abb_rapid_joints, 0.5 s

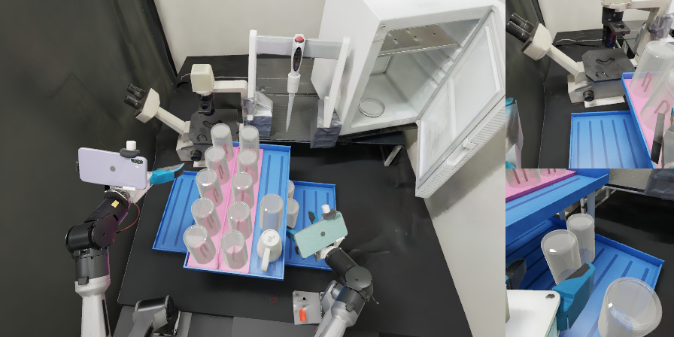R joints -38 26 -13 64 65 52, 248 -168 122, 82 32 -47, 37 -93 1, 93. L joints 12 52 -71 -17 50 154, 356 246 337, 87 -19 -44, -22 -98 0, 116. Camera -124 -20 993, 56 -1 -83, -4 -100 -1
T_ROB_R: MoveAbsJ [-37.5,26.5,-13.3,64.3,64.7,51.8], vmax, fine, tool0;
T_ROB_R: g_MoveTo 93.2;
T_ROB_L: MoveAbsJ [11.7,52.4,-70.9,-17.0,50.0,153.8], vmax, fine, tool0;
T_ROB_L: g_MoveTo 115.6;

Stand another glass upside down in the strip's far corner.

T_ROB_R: MoveAbsJ [-33.4,51.7,-17.7,73.5,64.4,27.4], vmax, fine, tool0;
T_ROB_R: g_MoveTo 93.6;
T_ROB_L: g_MoveTo 116.4;
